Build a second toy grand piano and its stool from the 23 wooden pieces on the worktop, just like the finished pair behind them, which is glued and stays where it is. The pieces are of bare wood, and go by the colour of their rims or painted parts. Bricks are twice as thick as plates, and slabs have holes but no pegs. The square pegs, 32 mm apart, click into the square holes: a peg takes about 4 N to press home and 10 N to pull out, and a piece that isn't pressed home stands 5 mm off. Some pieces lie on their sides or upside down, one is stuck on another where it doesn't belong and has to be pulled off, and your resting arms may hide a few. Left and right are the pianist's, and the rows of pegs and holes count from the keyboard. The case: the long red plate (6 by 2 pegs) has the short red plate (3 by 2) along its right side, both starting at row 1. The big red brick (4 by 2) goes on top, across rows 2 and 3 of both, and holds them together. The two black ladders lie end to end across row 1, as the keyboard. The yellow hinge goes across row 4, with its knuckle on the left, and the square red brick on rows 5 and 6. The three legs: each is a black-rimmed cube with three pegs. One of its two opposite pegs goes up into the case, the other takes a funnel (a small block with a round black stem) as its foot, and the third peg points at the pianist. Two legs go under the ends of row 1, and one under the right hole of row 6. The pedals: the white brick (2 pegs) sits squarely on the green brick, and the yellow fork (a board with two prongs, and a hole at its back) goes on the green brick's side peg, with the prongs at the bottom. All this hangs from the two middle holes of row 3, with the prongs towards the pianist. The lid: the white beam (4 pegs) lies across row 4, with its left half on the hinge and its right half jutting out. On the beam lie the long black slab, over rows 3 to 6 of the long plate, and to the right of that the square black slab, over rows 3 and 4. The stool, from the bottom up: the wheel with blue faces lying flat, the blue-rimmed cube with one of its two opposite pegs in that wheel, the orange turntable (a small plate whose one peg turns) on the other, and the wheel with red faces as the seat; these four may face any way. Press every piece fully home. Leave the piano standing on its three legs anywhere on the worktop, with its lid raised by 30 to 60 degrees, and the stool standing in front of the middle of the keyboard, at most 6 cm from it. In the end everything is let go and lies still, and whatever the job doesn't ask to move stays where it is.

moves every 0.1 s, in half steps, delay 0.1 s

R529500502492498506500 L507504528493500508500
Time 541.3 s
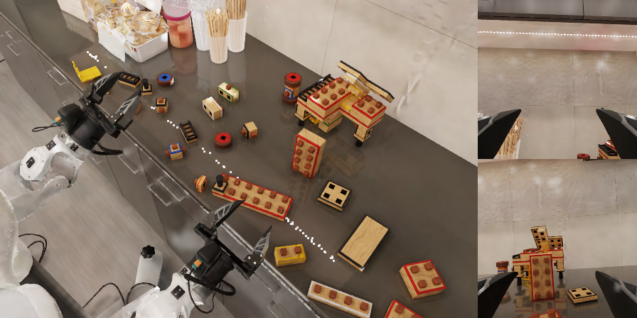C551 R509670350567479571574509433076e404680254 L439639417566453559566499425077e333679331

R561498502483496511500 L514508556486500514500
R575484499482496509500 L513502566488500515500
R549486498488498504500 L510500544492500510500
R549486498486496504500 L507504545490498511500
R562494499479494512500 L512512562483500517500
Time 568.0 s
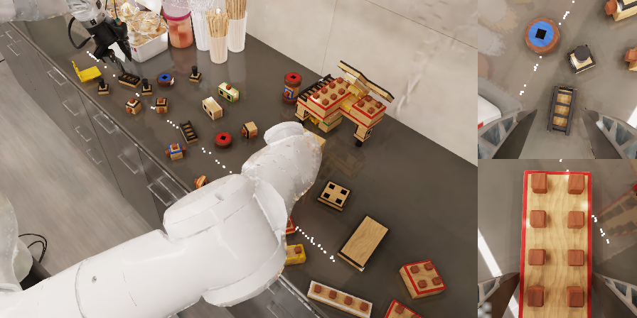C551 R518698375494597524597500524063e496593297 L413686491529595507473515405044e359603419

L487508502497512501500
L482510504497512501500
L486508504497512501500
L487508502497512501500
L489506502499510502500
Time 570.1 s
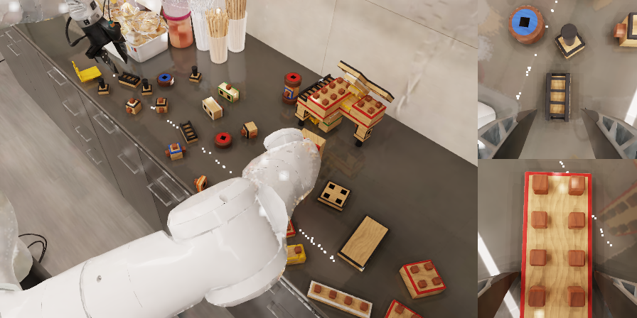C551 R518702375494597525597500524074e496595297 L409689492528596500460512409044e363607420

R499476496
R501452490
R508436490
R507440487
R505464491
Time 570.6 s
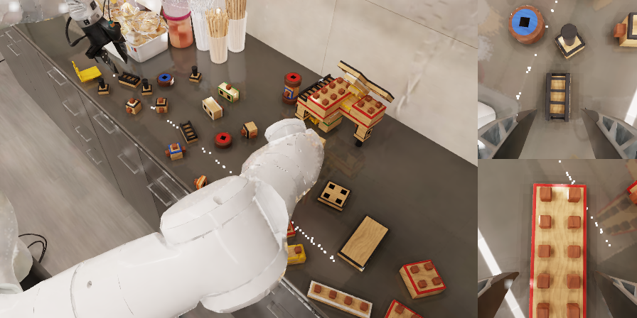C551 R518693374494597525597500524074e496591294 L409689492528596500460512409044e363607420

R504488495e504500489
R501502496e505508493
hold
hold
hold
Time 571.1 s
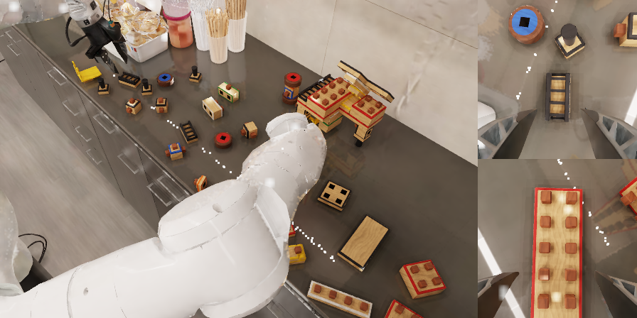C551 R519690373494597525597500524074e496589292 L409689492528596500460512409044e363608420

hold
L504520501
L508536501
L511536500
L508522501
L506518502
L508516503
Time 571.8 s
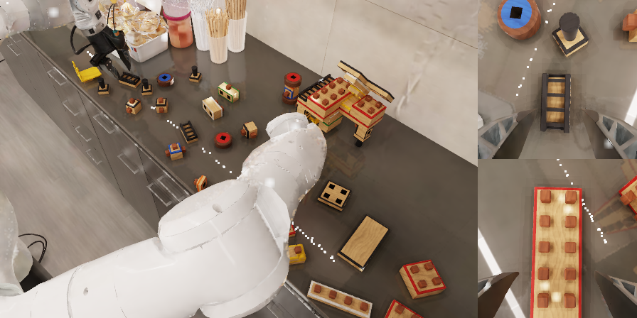C551 R519690373494597525597500524074e496589292 L410696492528596500460512409044e365611420

L508514501
L508512503
L506512502
L506512500
L506510500
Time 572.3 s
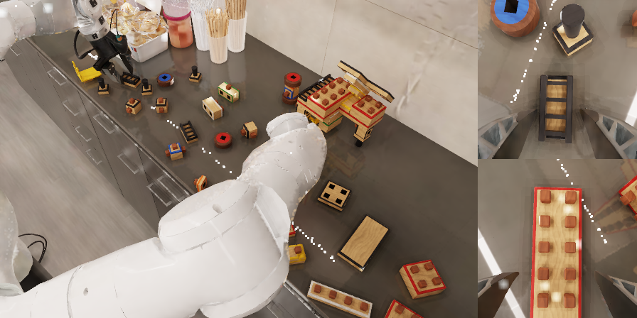C551 R519690373494597525597500524074e496589292 L411700492528596500460512409044e367614420

L504504501499500497460
L504500501501500498460
L502498501501500498469
L500498500500502500469
L499498502500500500469
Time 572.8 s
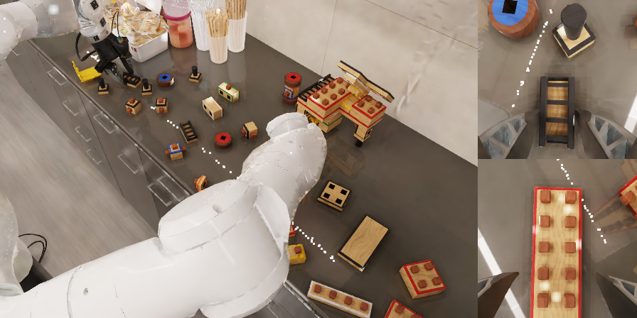C551 R519690373494597525597500524074e496589292 L411701492529596500460512409032e368615420

hold
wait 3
R510490484 L500476500
R519482469 L500452500
R527476461 L499436502503498499490
R525476458 L498434499504496499490
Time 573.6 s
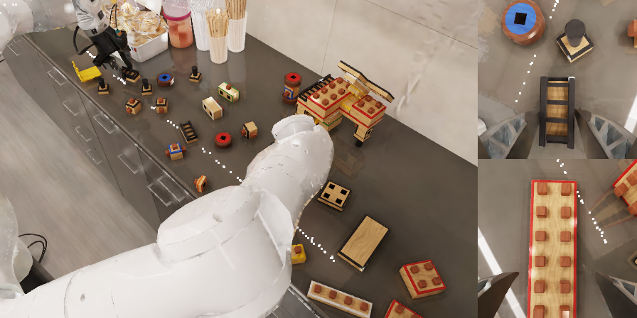C551 R522688369494597525597500524074e496588289 L412694492529596500460513409032e366611420

R522480461 L496440499504498499490
R524480462 L498442499511494500490
R525476458 L496436499516488497490
R529474455 L500432494517490495490
R519482469e502500469 L500460494511494500490
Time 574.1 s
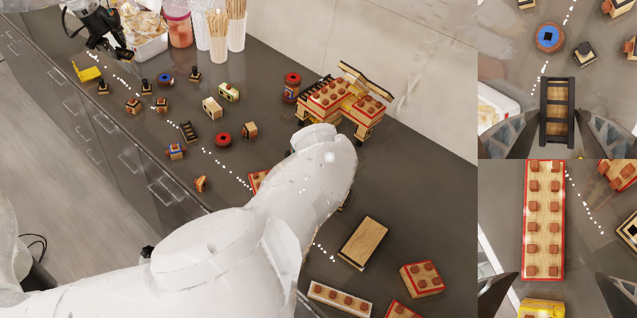C551 R528682358494597525597500524074e496585280 L411676493530594513468523408032e354599417

R519482469e502502469 L508460488507494498490e465494490
R521478465 L512446485507492498490e462494489
R528472457 L524428481508492494490
R520482473 L515458486504496495490
R518486479 L526484473501498496490
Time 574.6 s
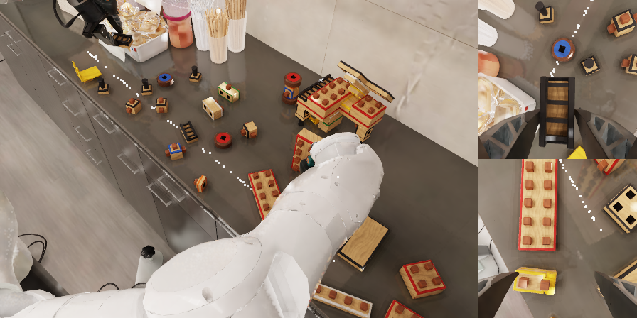C551 R534677349494597525597500524074e495584272 L414663490531592522475531408032e345595414

R516484472 L540492459499494497490
R525480464 L557486448499496497490
R516486478 L537490466
R507494492 L537494466499498497490
L544498458499494497490
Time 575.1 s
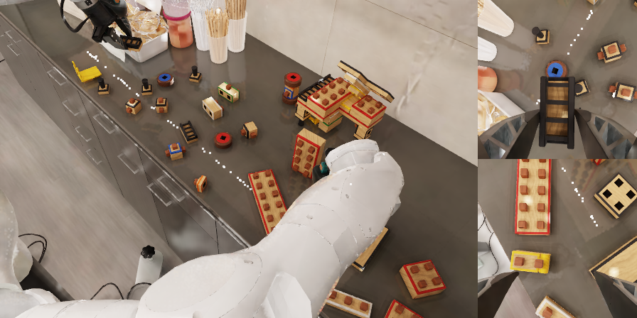C551 R538673343494597525597500524074e495583269 L423660481532592523480531407032e344593413

L555500447499496497490
L537502462e503508503
L536502464499496497490e505508504
L545500456498494495490
L553500446497496497490
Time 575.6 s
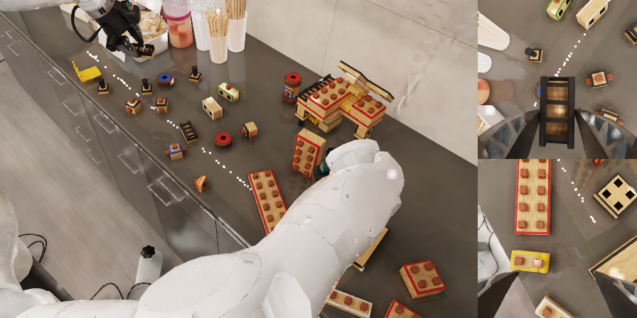C551 R538673343494597525597500524074e495583269 L434660471534591524486530406032e345594414

L536500464
L538500465499498497490
L545502456499494497490
L553502445499496497490
L537500462
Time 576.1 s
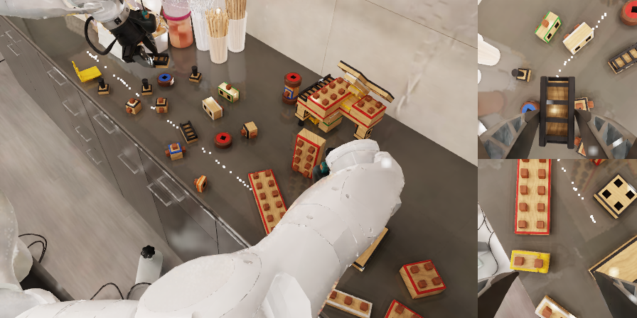C551 R538673343494597525597500524074e495583269 L446660460535591524492529405032e349594415

L536500464498498499490e524482498
L547500457497494497490e532480499
L551502450499496497490
L533502467
L534502463496498499490
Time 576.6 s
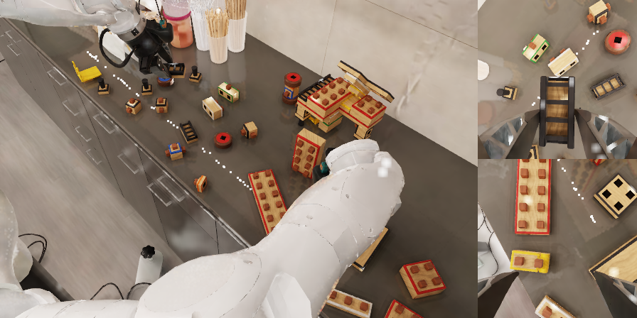C551 R538673343494597525597500524074e495583269 L457660450536590524496528404032e357592415

L545500456497494497490e538476494
L552502448498496499490
L533502467
L535502466496498499490
L544500458497494497490e543474487
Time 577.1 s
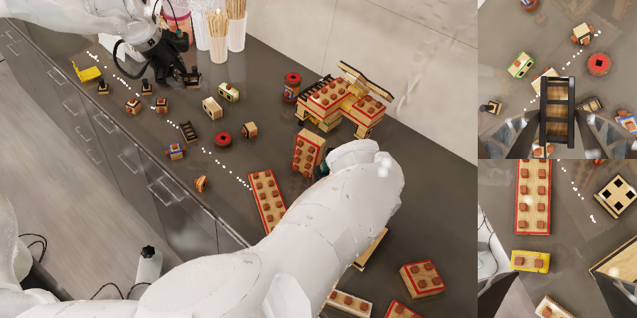C551 R538673343494597525597500524074e495583269 L467660439537590523500525403032e365588414

L552500448497494497490e552466480
L532500469
L532502469498498499490
L546502461497494497490
L554502449497496497490e558466467
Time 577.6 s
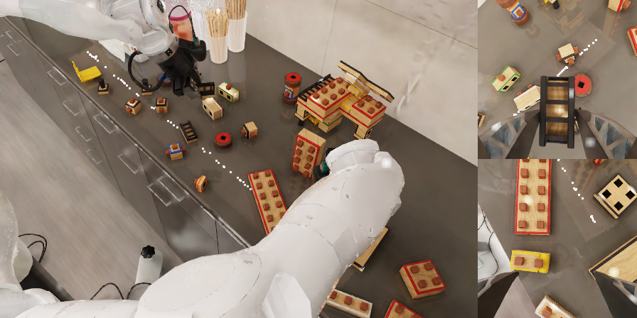C551 R538673343494597525597500524074e495583269 L478660429538590522505522403032e375583411

L535500466e544462467
L531498473500496500490
L543502462498492499490
L554502449496494499490
L535500466
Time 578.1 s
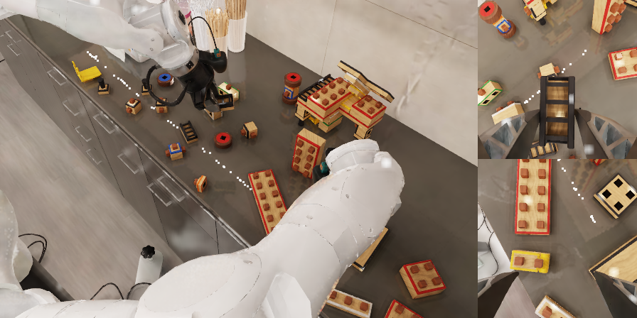C551 R538673343494597525597500524074e495583269 L489660418539590522510519402032e388578404

L536500470498498499490e538486469
L546500459498496499490e550486460
L553498451498494499490
L536498470
L537504468499496497490
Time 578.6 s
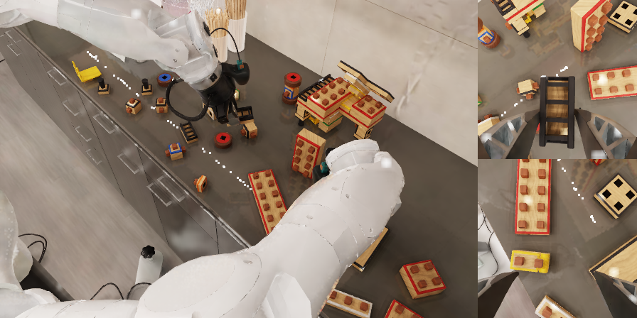C551 R538673343494597525597500524074e495583269 L500660407538590521514516402032e400577396

L546506459497494497490
L553508446496496499490
L537504468
L524528479495496507490
L522554480493492514490
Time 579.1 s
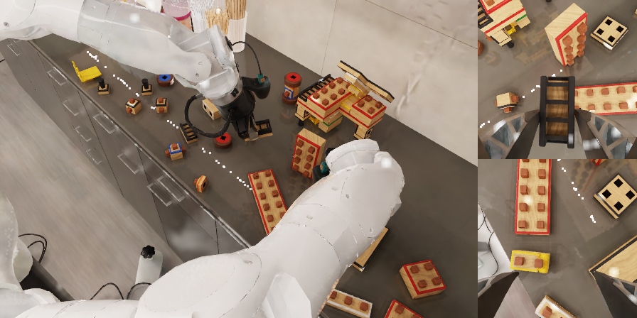C551 R538673343494597525597500524074e495583269 L510662398538590520518514403032e409580390

L523566476494490517490
L517536489499494510490
L506538500499496508490
L500556506498492512490
L497568501497492516490
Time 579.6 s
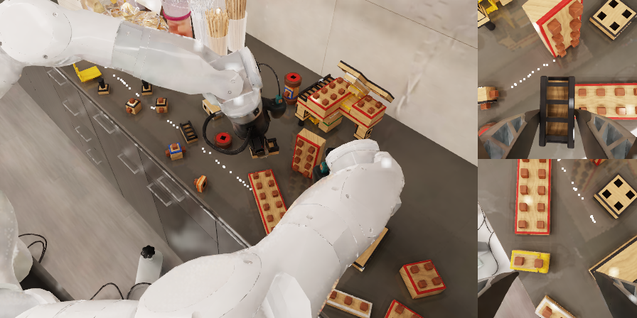C551 R538673343494597525597500524074e495583269 L513675394526595518523512403031e420590384

L502548501498494512490
L503536503499496504490
L501532503e502530511
L499528502e500528513
L501522496
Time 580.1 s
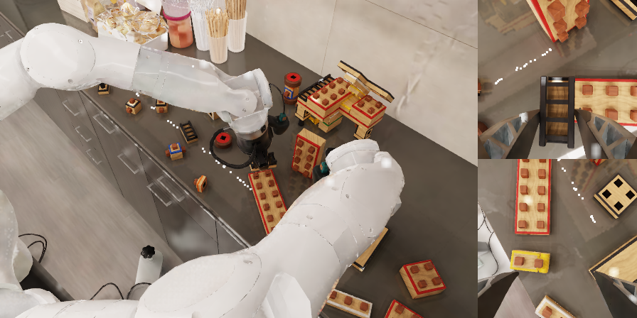C551 R538673343494597525597500524074e495583269 L513686395519597518526513404031e425599382

L503516499
L500516500
L500516500
L498516499
L500516500
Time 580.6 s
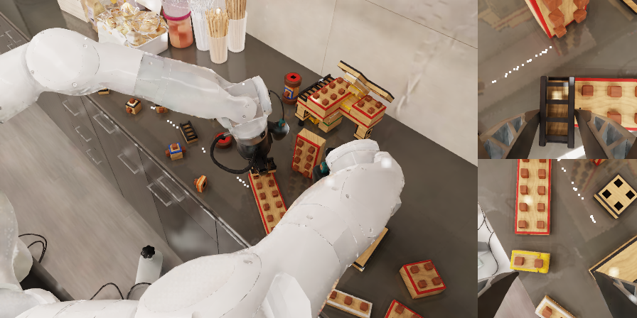C551 R538673343494597525597500524074e495583269 L513691395519597517526512404031e425603383

L500512500
L500506500
hold
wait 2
L500506500
L498510499504502501490
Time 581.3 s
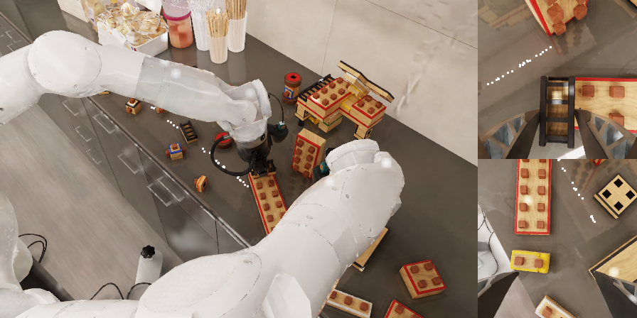C551 R538673343494597525597500524074e495583269 L513693395519597517526512404031e426604383

L498510499
L498506499
L497506501
L500508500
L499510502
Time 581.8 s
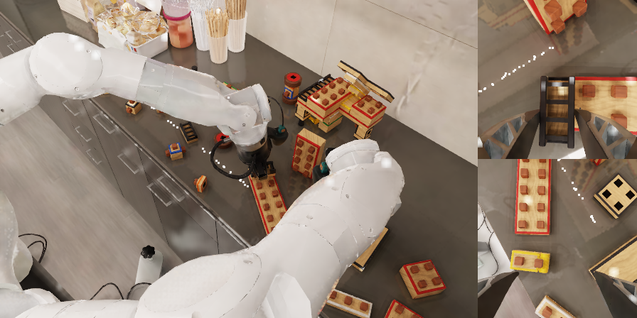C551 R538673343494597525597500524074e495583269 L513694394519596518525514404031e426604383

L501510503
L498514499
L495514496497500501490
L495514496
L494516494
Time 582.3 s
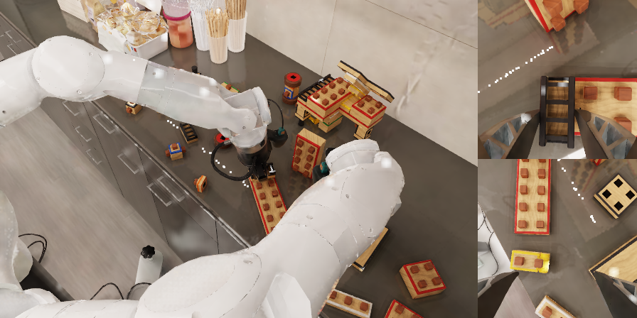C551 R538673343494597525597500524074e495583269 L513696395519596518525513404031e426606383

L494518494
L492520493
L492516493
L494514494
L495510496
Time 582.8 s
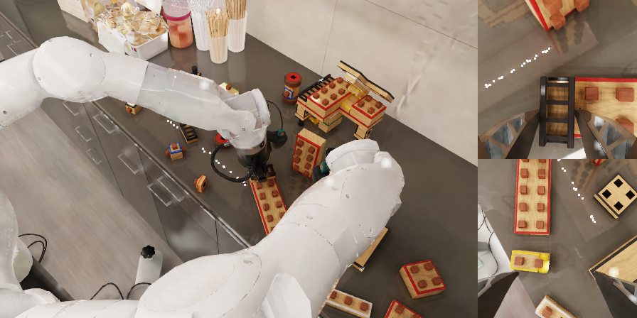C551 R538673343494597525597500524074e495583269 L513697395519596518526513404032e426606383

L498504499
L500502500
L500500500502500501490
hold
hold
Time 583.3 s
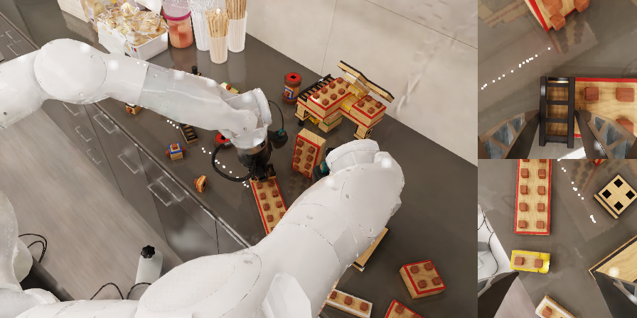C551 R538673343494597525597500524074e495583269 L514697395519597518526513404032e427607383

hold
hold
L500500500500500500514
L500500500500500500513
L500500500500500500510
hold
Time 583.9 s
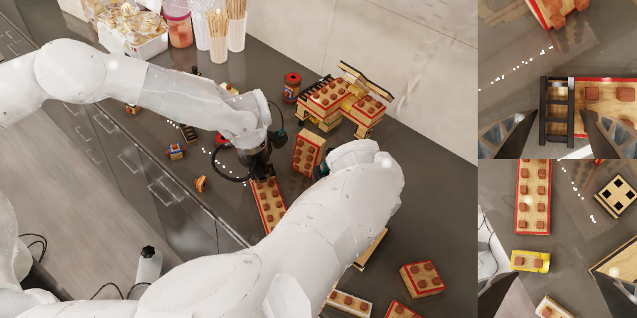C551 R538673343494597525597500524074e495583269 L514698395519597518526513404043e427606383

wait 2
L497474497
L494450492
L494438492
L493442489
L496466492
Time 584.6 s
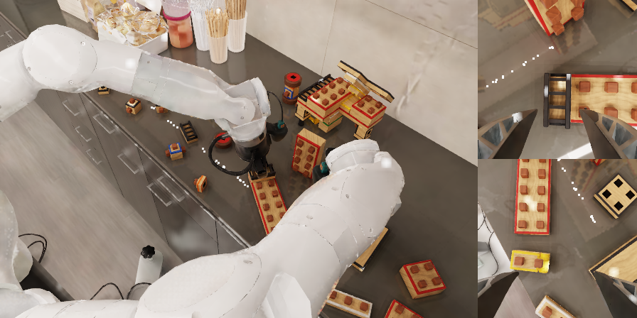C551 R538673343494597525597500524074e495583269 L512688393519597518526513404043e425601383

L501490498e495502509
Le497510509
hold
hold
hold
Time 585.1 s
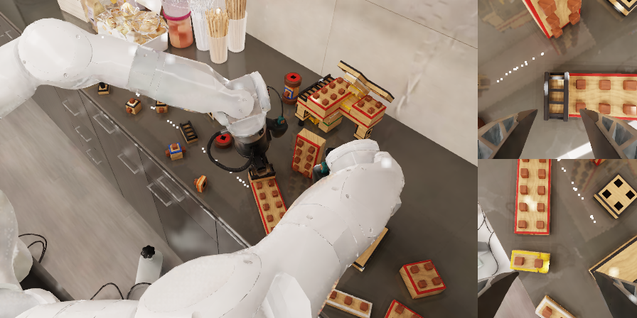C551 R538673343494597525597500524074e495583269 L512685393519597518525513404043e423599385

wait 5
R485504518502498501470 L478496515
R470506538502498501470 L458494530
R457510549503496503483 L446492540
R456510552503496503500 L440494538
R460510547504496501500 L442494537
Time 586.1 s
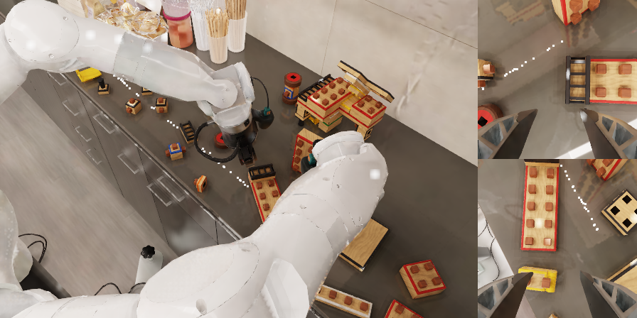C551 R532674350492596527597500525045e495583271 L504684399519597518526513404043e417594392

R457508551 L444494538
R455510550504496501500 L442494539
R454512554503496503500e508518520 L441494541
R469510534e509518512 L461496527
R468506537504496501500 L459496526
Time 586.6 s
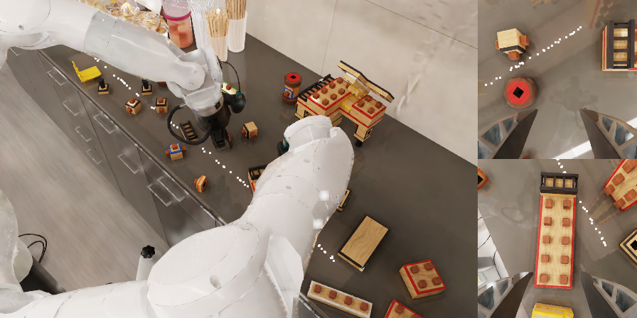C551 R522677362490595530596501528045e496585277 L489682409519597518526513404043e403589402

R462508548 L448494533
R452512553504496501500 L440492543
R467508535 L461496527
R469508534501496503500 L461496527
R463508546504496501500 L448494533
